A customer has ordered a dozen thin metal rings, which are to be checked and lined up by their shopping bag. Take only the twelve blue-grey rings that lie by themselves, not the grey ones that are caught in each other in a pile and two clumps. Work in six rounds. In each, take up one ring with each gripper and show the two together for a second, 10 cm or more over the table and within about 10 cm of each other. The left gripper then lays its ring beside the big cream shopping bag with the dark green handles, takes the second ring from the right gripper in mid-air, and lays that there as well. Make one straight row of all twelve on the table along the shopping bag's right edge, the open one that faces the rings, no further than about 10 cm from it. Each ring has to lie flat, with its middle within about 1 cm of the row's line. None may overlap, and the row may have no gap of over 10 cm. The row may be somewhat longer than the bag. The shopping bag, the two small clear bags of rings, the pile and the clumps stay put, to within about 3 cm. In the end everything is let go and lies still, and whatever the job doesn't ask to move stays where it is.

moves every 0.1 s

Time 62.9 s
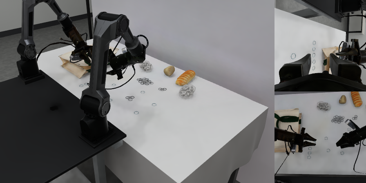C531 R462641530429559540456420541036 L442644562552552433421500439021

R553530456483488461500 L507524530532531506504
R552533460484489459500 L507524530533530506500
R553535461484489458500 L508523531533530506490
R554536461484489458500 L509523533533530505490
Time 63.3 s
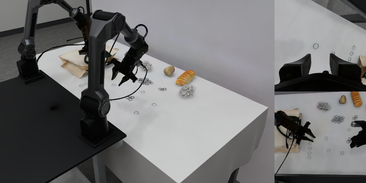C531 R478651516459590518421456542036 L445651571524577441404511475021

R554538461485489460500 L510522534533530504504
R553540460485490461500 L511522535534530503500
R546539465489492469500 L513522537534531503490
R540537471492494476500 L515522538534531502490
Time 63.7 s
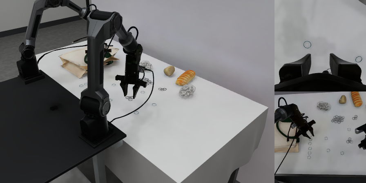C531 R494662504497600500406497534036 L447659580501594466402507516021

R528536480496496487500 L517523539533530501504
R519535485498499494500 L518523539532529500500
R509531492 L518525536527524499490
R502529497 L518528533522520498490
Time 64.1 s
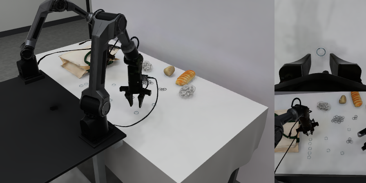C531 R499672500505600498405505532036 L450668590491600496411494546021

R500520498 L514530524514512498504
R499512498 L511531515508506497500
R499507497 L509525508504503496490
R499506497 L508520504502501496490
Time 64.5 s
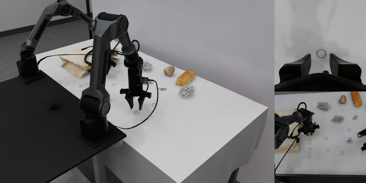C531 R500674501505600499406505533036 L452678594490599504416490553021

R499506496 L506512503502500496504
R499505496 L505505503502500497500
R499504497 L504501503502500497500
R499503498 L504500503502500497490
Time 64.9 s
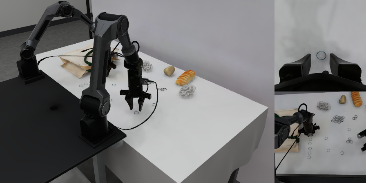C531 R499676500505600498406505533036 L452680594491599504416490553022

L505500503502500497490
L505499503502500497504
L504499503502500497500
L504499503501500497490
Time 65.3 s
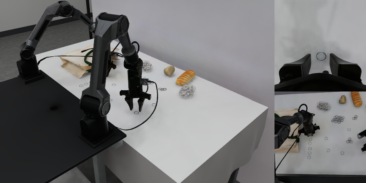C531 R499676500505600498406505533036 L452680594491600505416490553022

L504499503
L504499503501500498504
L504499503
L504499503500500499490
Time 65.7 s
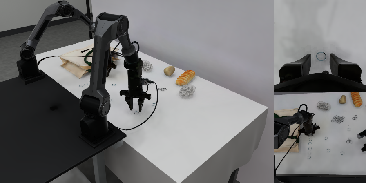C531 R499676500505600498406505533036 L453680595494600506416492553022

L501499502
L497500500499500502504
L496500498
L497500498499500502490
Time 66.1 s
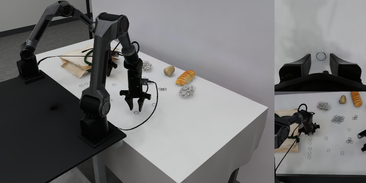C531 R499676500505600498406505533036 L454680595495600507415493553022

L497500498
L497501498500500501504
L497501499
L498501499500500501490
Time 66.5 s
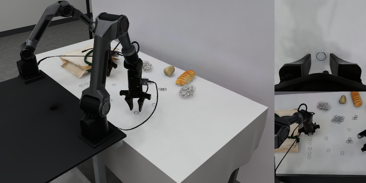C531 R499676500505600498406505533036 L454680595495600506415492553022

L498501498
L499501499500500501504
L499501499
L499500499500500500490
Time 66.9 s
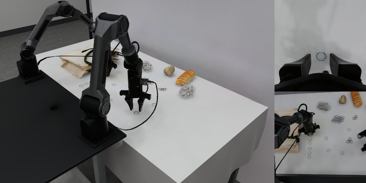C531 R499676500505600498406505533036 L453680595494600506415492553022

hold
L500500499500500500504
hold
L501499500500500500490
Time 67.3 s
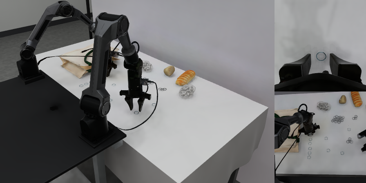C531 R499676500505600498406505533036 L453680595494600506416491553022

hold
L500500500500500500504
L500500500500500500514
L500500500500500500510
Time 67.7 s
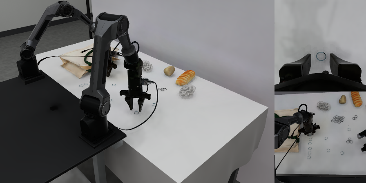C531 R499676500505600498406505533036 L453680595494600506416491553029

L500497500500500500505
L500495500
L505480491500500499506
L510465483499500499506
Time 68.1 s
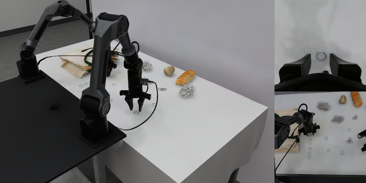C531 R499676500505600498406505533036 L453678594493600506416491553036

L523461458498499496500
L534464438496497495500
L535480433495496494500
L531492439494496494500
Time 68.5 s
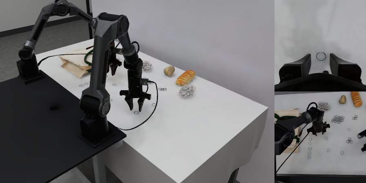C531 R499676500505600498406505533036 L463669576497600503415496553037

L521505458495496495500
L515514472497497497500
L508521489498497498500
L506523501499498498500
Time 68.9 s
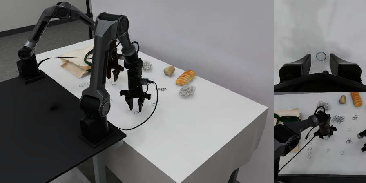C531 R499676500505600498406505533036 L466673567498600500414498552037

L505515504499498497500
L503508504
L502503502
L502502502
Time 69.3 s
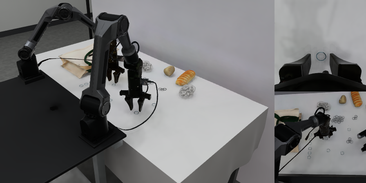C531 R499676500505600498406505533036 L466675567499600500414499551037

L502502501
L502502501
L501501501
hold
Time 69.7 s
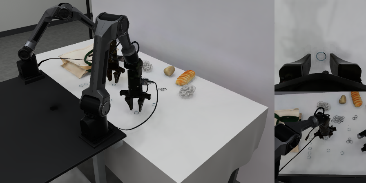C531 R499676500505600498406505533036 L467676568500600500413500550037

hold
hold
hold
R500507500 L500509500
R500514501500499499500 L499517500
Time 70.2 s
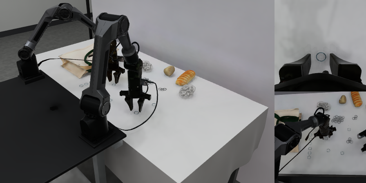C531 R499676500505600498406505533036 L467676568501600500413501550037

R500517501 L499519500
R500515501 L499518500
R501511501 L500513501
R501508501 L501509501
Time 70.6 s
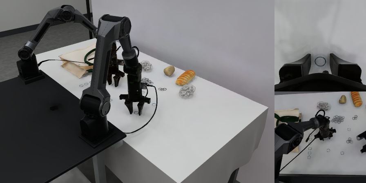C531 R499681500505600498405506532036 L466682568500600499413501550037

R501505501500500500489 L501506501501501500489
R501503501500500500489 L500505500501501500489
R501504501500501500493 L499506501500501501494
R502505500 L498507500
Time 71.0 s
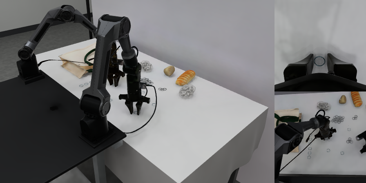C531 R498681500506600498405506531026 L467682568501600499413502550027

R503505500 L498507500
R503506500 L498508500
R503506500500501500494 L498508501501500501494
R503506500500501500494 L498507501501500501494
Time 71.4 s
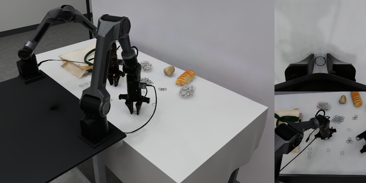C531 R498681500506600498405506531023 L467682568502600499413502550023

R503505500 L497508501
R503505500 L497508500
R503505499 L497507500
R503505499 L497507500
R503506499500501500493 L497507500500500502493
R503506499500501500493 L497507500500500502493
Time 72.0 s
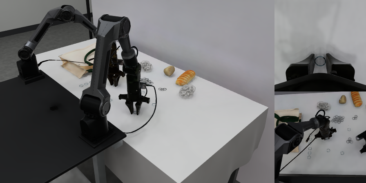C531 R498681500506600498405506531021 L467682567502600499413502550022

R503505499500501500493 L497507500500501502494
R503505499 L497507501500501502504
R503505499500501500504 L497507501
R503501499 L497503501
R503497499 L497498500
R493480507500501501490 L488484499501500502490
R483464515501502502490 L480470499
R462449532506506513490 L459454496501500501504
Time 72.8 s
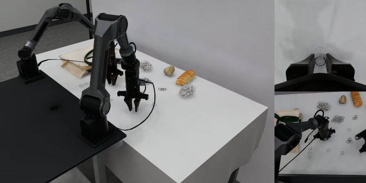C531 R495675502504600498405505532021 L463678567501600499413501550022

R445442547510509524490 L445443493
R436444553514511536490 L438444492501500501490
R433446553517512542490 L438448491
R434449552519513545490 L446456492501501501504
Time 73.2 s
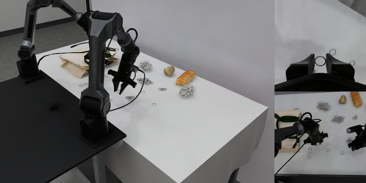C531 R478662516474596509413472542021 L446662565500600499413501550022

R438450552520514546490 L452461494
R439451553520514545490 L462468495501501501490
R439453553520514545490 L468473496
R443459550518512539490 L479478497501500501504
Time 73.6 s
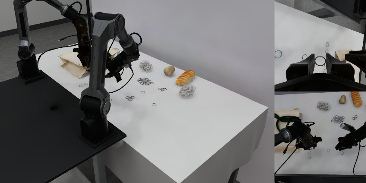C531 R458649532436569534447428545021 L433651563500600500413501550022

R446464544516510535490 L487482498
R456476534512506524490 L493488499501500501490
R464485527509504516490 L496492499
R478494516506502508490 L498494500501501500504
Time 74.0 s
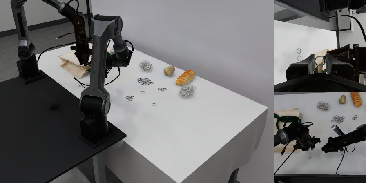C531 R441643544423543548475412540021 L430648563499600500413499550022

R489498510504501504490 L499494500
R496497506504500502506 L499494500501501500490
R499495504503500502500 L499494500
R499493503504500501500 L500495500501500500504
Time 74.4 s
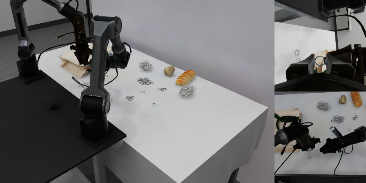C531 R439644545423541549478411540021 L429647563499600500414499550022

R499492503504500501500 L501496500
R499493503503500501500 L502497501500500499490
R499493503503500502500 L501499500
R499494502503500501500 L501500500500500500504
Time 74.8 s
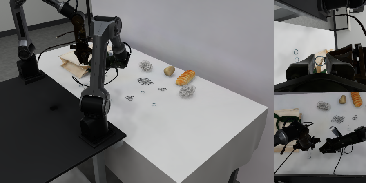C531 R439643546423540549478410538021 L430646563499600500413499550022

R499494502
R499496501 L500500500500500500490
R499497500
R500498500 L499501500500500500504
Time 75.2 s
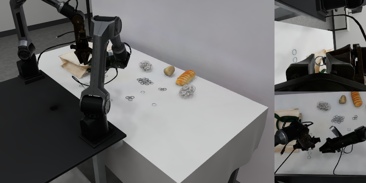C531 R438643546422539550479410537021 L430646563499600500413499550022

R500498500
L499501500500500500490
L499501500
L500500500500500500504
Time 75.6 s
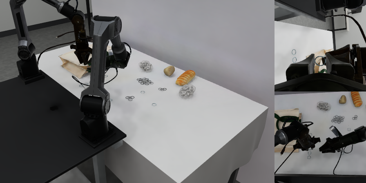C531 R438643546422539550479409537021 L430646563499600500413499550022

hold
L499500500500500500490
L499501500
L514506518500500500504
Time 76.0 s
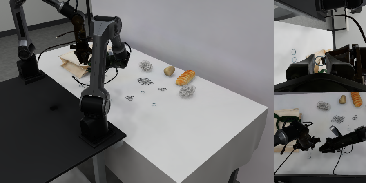C531 R438642546422538550479409537021 L430646563499600500413499550022

L529511536501501501500
L542519551502502501490
L547525558502502502490
L547530559503503502504
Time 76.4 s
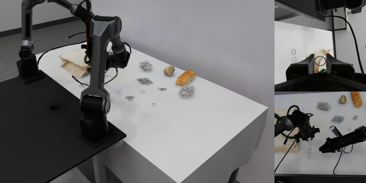C531 R438642546422538550479409537021 L443653578497600502413497550022

L547533558504503502500
L541535552504503502490
L536536545503503503490
L526535534502502503504
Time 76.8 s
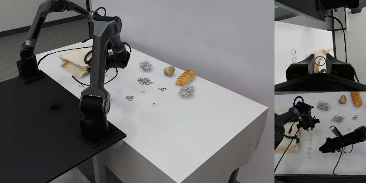C531 R438642546422538550479409537021 L457665595496600505415493552022

L519535526
L509534515501501501490
L504533507
L502528503500501500504
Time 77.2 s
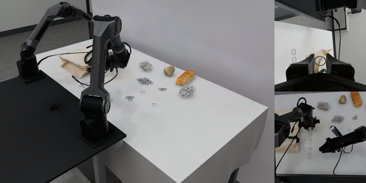C531 R438642546422538550479409537021 L459675600493600506415491553022

L501524501
L499516500500500500490
L499509501
L500505501500500499504
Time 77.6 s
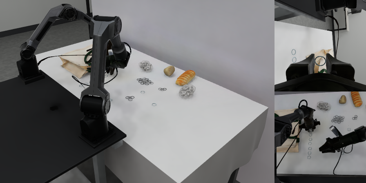C531 R438642546422538550479409537021 L459680599493600506416491553022

L500504501
L500504501500500500490
L500503502
L500503502500500500504
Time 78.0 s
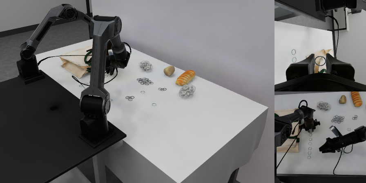C531 R438642546422538550479409537021 L458680599493600506416491553022

L501502502
L501501501500500499490
hold
L501500500500500500504
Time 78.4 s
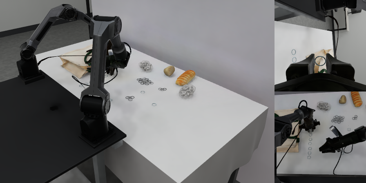C531 R438642546422538550479409537021 L459681600494600506416491553022

hold
L500499500500500500490
hold
L500499500500500500504
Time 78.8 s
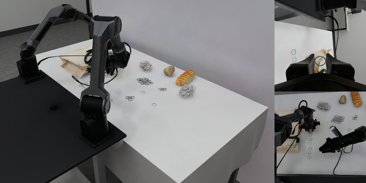C531 R438642546422538550479409537021 L459681600494600506416491553022

L500499500500500500514
L500500500500500500511
L500497500500500500505
L500494500
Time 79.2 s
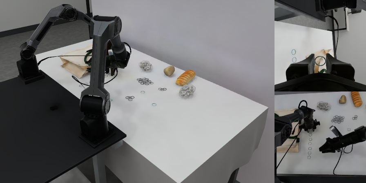C531 R438642546422538550479409537021 L459681600494600506416491553032

L498480496498498500500
L496467492496496499500
L486455480487486498514
L478452467477476498514
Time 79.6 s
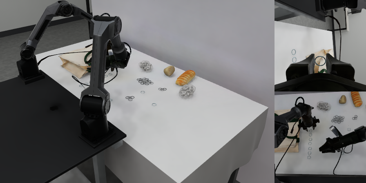C531 R438642546422538550479409537021 L458670597496600499411497546042

L472458459469469498507
L470464457465465498500
L473470457464464498500
L475473458464464497500
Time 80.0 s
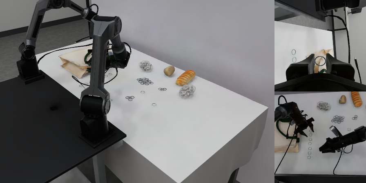C531 R438642546422538550479409537021 L448659585507593464401510507046

L477474458464464497500
L478475458464464496500
L479475457464464496500
L480475457464464495500
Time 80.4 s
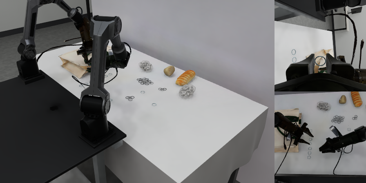C531 R438642546422538550479409537021 L440652571531573439408507462046

L482474456465465495500
L484474456466465494500
L490474456469468495500
L495475456472471495500
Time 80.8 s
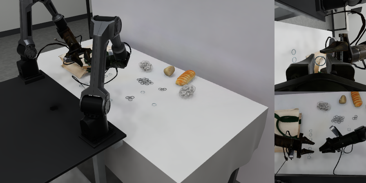C531 R438642546422538550479409537021 L434645556558548435430489429046

L507481462480479495500
L516487466487487496500
L518494480494494496500
L514499492497497498500
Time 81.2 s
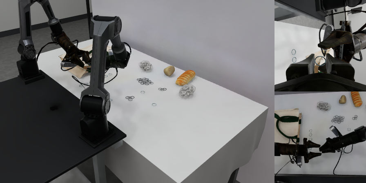C531 R438642546422538550479409537021 L438641547569538438440482422046

L507501497
L503501498
L502500499
L502500499
L502499499
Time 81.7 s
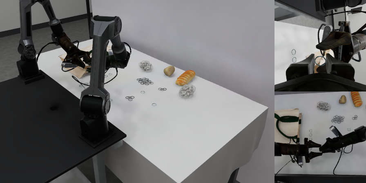C531 R438642546422538550479409537021 L439642546569538439441482422046

L502499499
hold
hold
hold
